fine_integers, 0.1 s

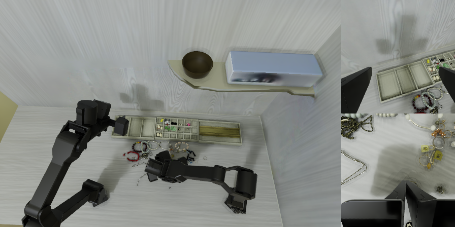R 148 9 24, 39 12 -91, 34 -94 2, 0. L 281 226 295, 75 -23 -62, -30 -95 -1, 86. Camera -91 -5 986, 49 0 -87, 4 -100 2
14805,866,2401,-29726,-5303,-6394,0,28090,22577,29511,26900,-4194,13121,8600

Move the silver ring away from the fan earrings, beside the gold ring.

14866,699,1579,-29745,-5300,-6388,1360,28095,22575,29503,26889,-4199,13120,8600
